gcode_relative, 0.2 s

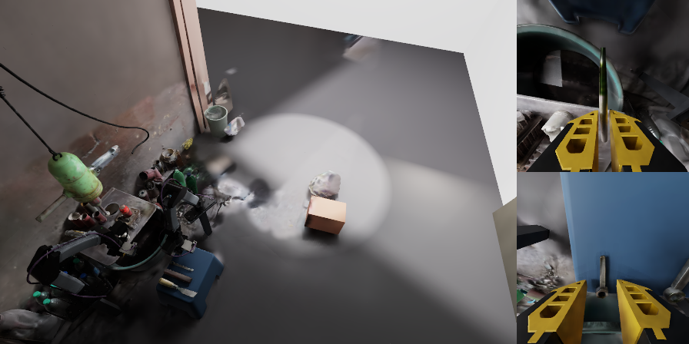R -83 -131 -82, 2 1 -100, -46 89 0, 35. L 64 112 62, 2 -2 -100, -54 84 -2, 9. Camera -842 3 1418, 43 -46 -78, -74 -68 0

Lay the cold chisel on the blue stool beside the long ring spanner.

T1 G91 G1 X-3.1 Y6.3 Z10.8 A1.9 B0.8 C-0.1 S35.7
T2 G91 G1 X0.0 Y0.0 Z0.0 A0.0 B0.0 C0.0 S0.0
